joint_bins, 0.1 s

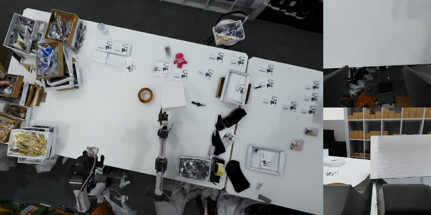R joints 9 172 141 62 -7 3, 734 -88 174, 82 26 51, 29 -96 3, 4. L joints 11 86 111 -87 6 10, 280 272 307, 48 -2 -88, -2 -100 1, 87. Camera 658 -103 1503, 5 2 -100, 23 -97 0

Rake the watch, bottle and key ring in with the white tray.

128 127 128 128 128 128 0 128 128 128 128 128 128 255
